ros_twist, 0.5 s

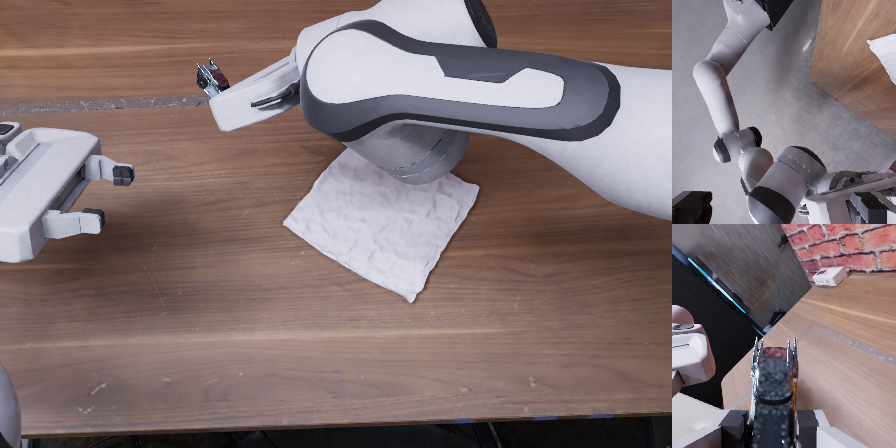R 587 127 273, 8 84 -54, 69 -44 -58, 26. L 452 241 321, -14 -99 1, 81 -12 -58, 78. Camera 81 42 1048, 42 -2 -91, -5 -100 0

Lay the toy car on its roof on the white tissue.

right_twist: {linear: {x: -0.034, y: -0.066, z: 0.035}, angular: {x: 0.44, y: 0.17, z: -0.05}}
right_gripper: {position: 0.021}
left_twist: {linear: {x: 0.057, y: -0.097, z: 0.003}, angular: {x: -0.13, y: 0.32, z: 0.30}}
left_gripper: {position: 0.078}
